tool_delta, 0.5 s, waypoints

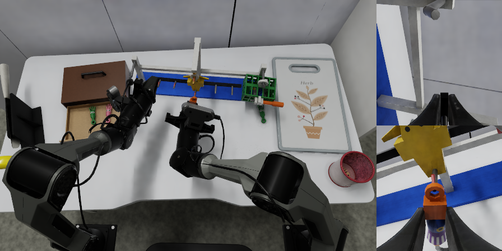R -21 726 378, 5 34 94, 94 31 -15, 19. L -135 681 442, 34 18 92, -2 -98 20, 7. Camera 844, -4 92 40, 100 4 0

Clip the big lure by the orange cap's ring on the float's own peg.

R505500516500500500481 L500500500500500500493
